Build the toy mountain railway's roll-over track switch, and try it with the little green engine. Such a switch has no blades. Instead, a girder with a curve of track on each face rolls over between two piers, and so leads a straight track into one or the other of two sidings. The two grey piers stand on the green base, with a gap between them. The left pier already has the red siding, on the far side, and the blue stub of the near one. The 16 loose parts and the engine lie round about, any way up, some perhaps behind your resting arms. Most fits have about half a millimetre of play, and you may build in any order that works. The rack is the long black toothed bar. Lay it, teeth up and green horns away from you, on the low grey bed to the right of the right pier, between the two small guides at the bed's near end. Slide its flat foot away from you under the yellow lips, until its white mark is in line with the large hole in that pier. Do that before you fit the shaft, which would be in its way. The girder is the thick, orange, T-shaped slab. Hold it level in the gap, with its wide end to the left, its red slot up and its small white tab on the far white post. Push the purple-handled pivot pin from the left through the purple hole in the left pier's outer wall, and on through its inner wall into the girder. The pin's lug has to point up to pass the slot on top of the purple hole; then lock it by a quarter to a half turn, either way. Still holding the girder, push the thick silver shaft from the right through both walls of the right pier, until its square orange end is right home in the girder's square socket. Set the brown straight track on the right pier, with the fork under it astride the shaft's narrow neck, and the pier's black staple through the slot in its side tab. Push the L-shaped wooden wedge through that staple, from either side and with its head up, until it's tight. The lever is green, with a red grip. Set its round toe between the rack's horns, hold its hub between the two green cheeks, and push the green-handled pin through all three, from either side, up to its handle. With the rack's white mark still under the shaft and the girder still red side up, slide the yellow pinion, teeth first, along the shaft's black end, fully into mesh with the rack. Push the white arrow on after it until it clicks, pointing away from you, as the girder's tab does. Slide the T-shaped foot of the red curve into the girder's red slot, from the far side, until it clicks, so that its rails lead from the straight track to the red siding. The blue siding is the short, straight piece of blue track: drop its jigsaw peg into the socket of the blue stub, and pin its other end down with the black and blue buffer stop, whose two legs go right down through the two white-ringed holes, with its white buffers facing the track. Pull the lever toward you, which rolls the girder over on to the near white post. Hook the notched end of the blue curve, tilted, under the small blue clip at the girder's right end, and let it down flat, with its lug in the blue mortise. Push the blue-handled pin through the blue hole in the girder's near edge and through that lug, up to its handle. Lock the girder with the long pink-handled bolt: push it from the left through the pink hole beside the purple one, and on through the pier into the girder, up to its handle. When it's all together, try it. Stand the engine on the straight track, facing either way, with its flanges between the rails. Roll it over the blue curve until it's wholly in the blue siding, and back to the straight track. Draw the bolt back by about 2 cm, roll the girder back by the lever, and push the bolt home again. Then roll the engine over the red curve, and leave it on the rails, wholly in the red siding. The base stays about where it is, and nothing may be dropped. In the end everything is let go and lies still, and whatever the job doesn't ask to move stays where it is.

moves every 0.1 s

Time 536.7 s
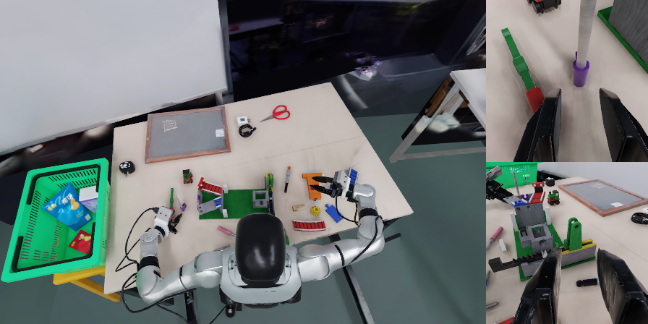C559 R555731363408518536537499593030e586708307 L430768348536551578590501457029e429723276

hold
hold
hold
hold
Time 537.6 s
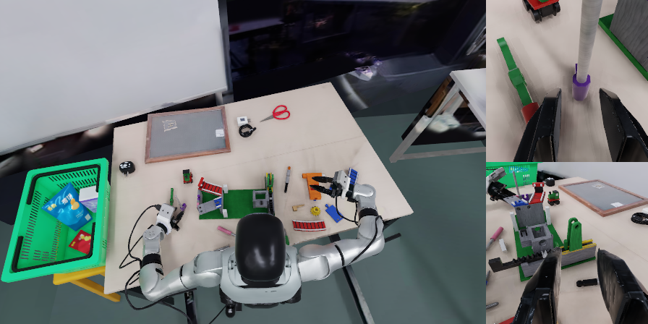C559 R555731363408518536537499593030e586708307 L432769352537550578590501457029e430726278

L504510506
L504508506
L503507505
L503507505
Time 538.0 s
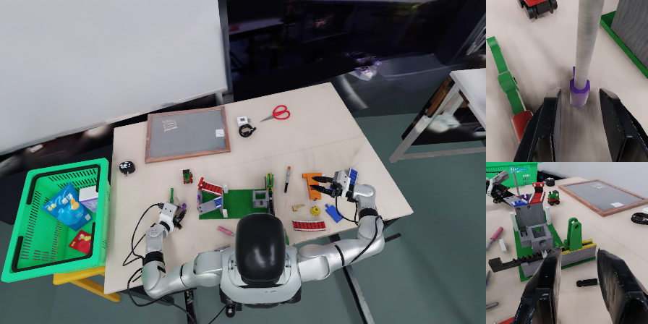C559 R555731363408518536537499593030e586708307 L434772354537550578590500457029e430728280

L503506506
L502505505
L501504504
L501503502
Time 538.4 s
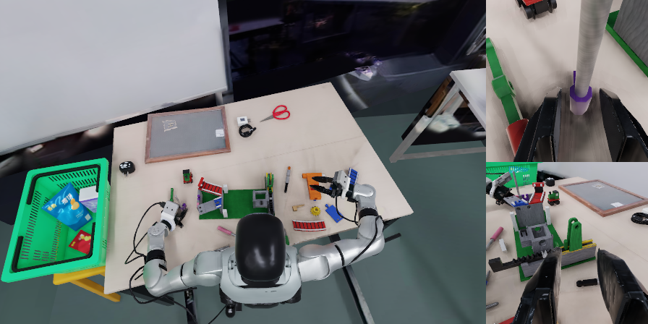C559 R555731363408518536537499593030e586708307 L434773355537550578590500457029e431729282

L500502501
hold
hold
L501501501500501500472
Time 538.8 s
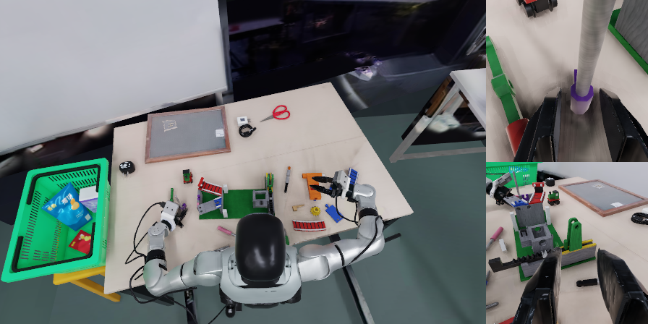C559 R555731363408518536537499593030e586708307 L434773355537551578590500457022e431729282

L501500501500501500472
L500500501501500500486
L501500500501500500488
L500500500500500500488
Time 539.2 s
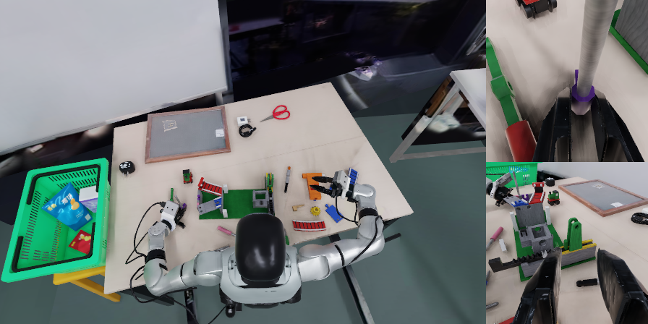C559 R555731363408518536537499593030e586708307 L434773356537550578590500457014e431729282

L500500500500500500488
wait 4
R491493504500496499494 L499489498
R483487508500493499494 L499479497
R468481510500488497500 L507462496503503499490
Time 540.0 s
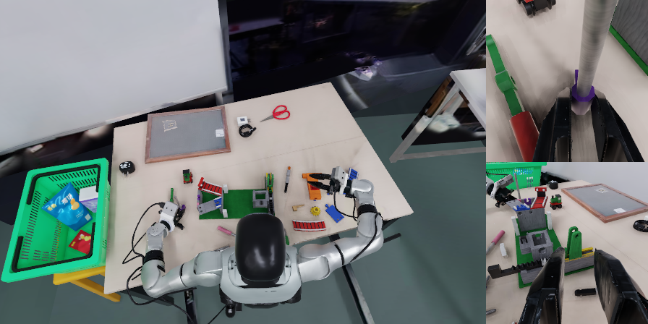C559 R553728365407517533534498594025e585707308 L434772354537553576590501456014e430727280

R459479510499485496500 L515449498507506497490
R450478506500480491500 L527440497512511497490
R445480502500477488500 L535435498515514496490
R446484495504477482500 L543433501520517497490
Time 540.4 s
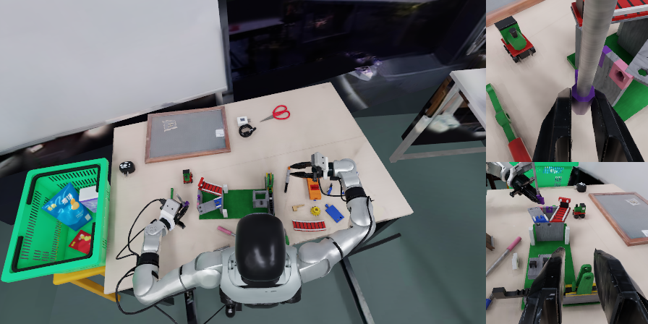C559 R533717368404526509507492599024e580702318 L442753351548544576583504445014e428718275

R450487492509478478500 L547434502523519498490
R459493488515482475500 L553442504525521499490
R464497487520484474500 L556450505526522500490
R473500486525489476500 L561463509528522502490
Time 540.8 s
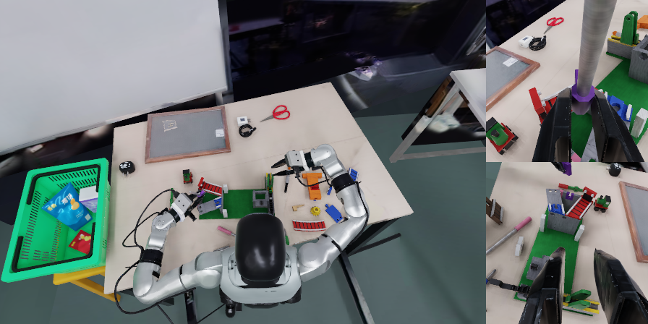C559 R519713364415552497481474595024e574694323 L461734354568520571567523429014e428718277

R477500487528492478500 L563474510527520504490
R481499486531495481500 L565484512525518504490
R484497487533497483500 L565491513523516504490
R487496487532499487500 L566494515521513504490
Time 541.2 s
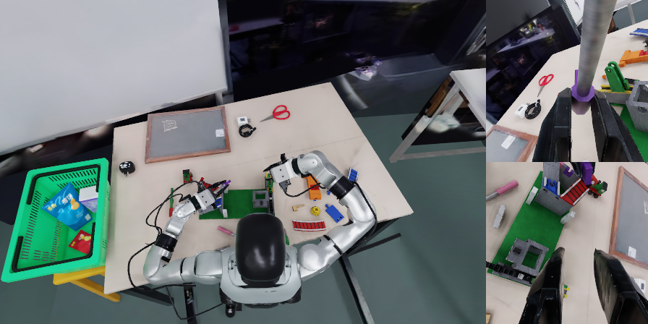C559 R513712359427567515468447579024e576687318 L484725360582501557549550429014e430727291

R488495488529499490500e508494487 L565497516520511505490
R491496490523500494500e506498490 L559498515516508506490
R493494492519500496500 L553498515514507506490
R496495496511500498500 L540498512511504504490
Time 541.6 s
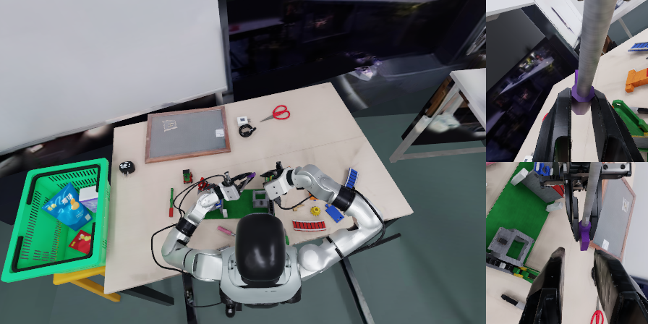C559 R510711355432566532464432564024e579686314 L504723366588494547539566436014e439734306

R497497499506500499500 L530498510508503503490
R498498502 L516499505505501502490
R499498502 L507497502
R499498503 L503497500
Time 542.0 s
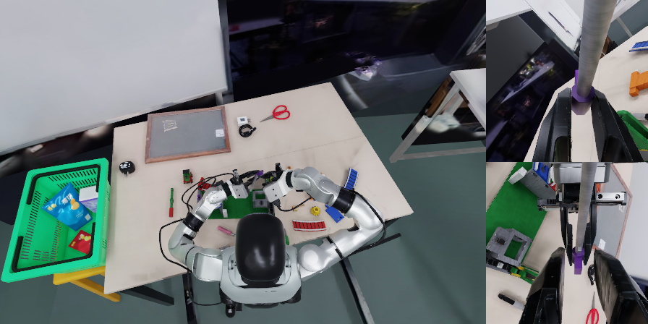C559 R510711354432566534463431562024e579685313 L509724368589494546536570439014e442735311

R499498503 L503496500
R499498502 L502496500
R500498502 L502495500
L502495499
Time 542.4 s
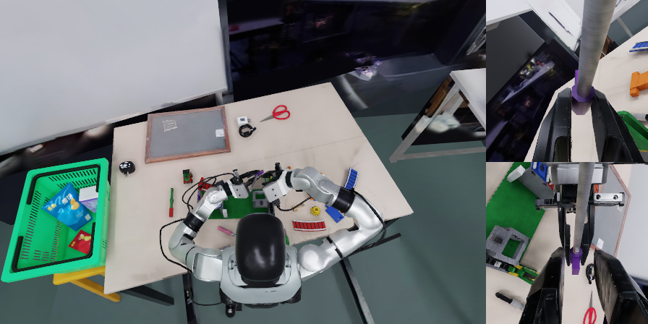C559 R510710355433565534463430561024e579685314 L510723368589494546536570439014e443735311

L501496499
L501497499
hold
hold
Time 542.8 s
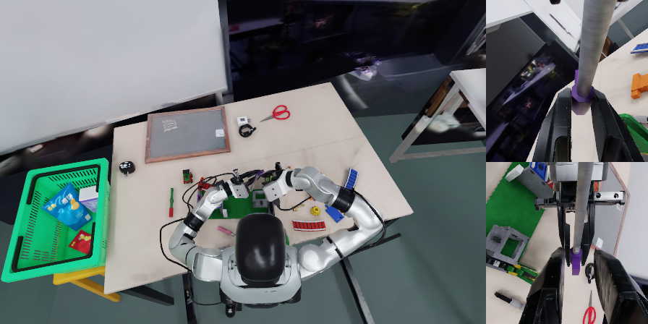C559 R510710355433565535463430561024e579685314 L510723368589493545536571439014e443735311

hold
hold
R494506502499499499500
R490510504
R491511506
